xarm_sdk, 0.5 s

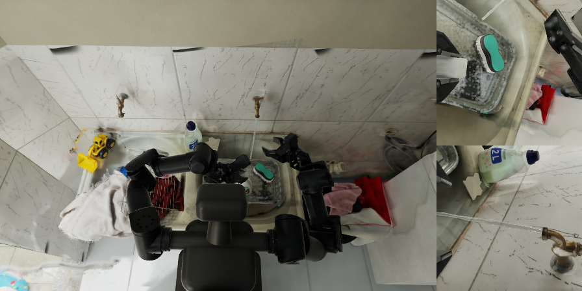R 477 -229 226, 67 62 -41, 67 -74 0, 71. L 329 -105 181, 27 -59 -76, -92 -38 -2, 23. Camera -147 -4 1326, 49 1 -87, 2 -100 0
right.set_servo_cartesian([477.3, -229.3, 225.8, -179.6, -65.7, 42.1])
right.set_gripper_position(568)
left.set_servo_cartesian([328.9, -104.6, 181.5, -178.2, -40.6, -68.5])
left.set_gripper_position(183)

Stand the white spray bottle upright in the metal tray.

right.set_servo_cartesian([477.4, -229.5, 226.0, -179.5, -65.6, 42.0])
right.set_gripper_position(574)
left.set_servo_cartesian([327.3, -105.5, 162.8, -178.6, -40.3, -68.4])
left.set_gripper_position(0)
